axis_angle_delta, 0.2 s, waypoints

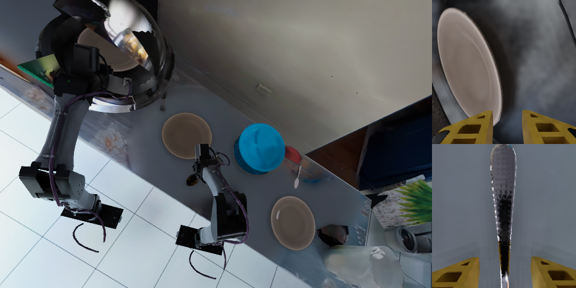R 297 -158 12, 23 -18 -96, -58 -82 1, 36. L 437 311 294, 70 7 -71, -70 -10 -71, 19. Camera -4 0 988, 42 -17 -89, 23 -93 28

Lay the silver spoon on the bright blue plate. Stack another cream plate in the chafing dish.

right position: 0.0 0.0 0.1; gripper: 3.6
left position: -1.4 -2.6 3.6; rotation: 0.25 -0.97 -0.03 6.3; gripper: 1.8
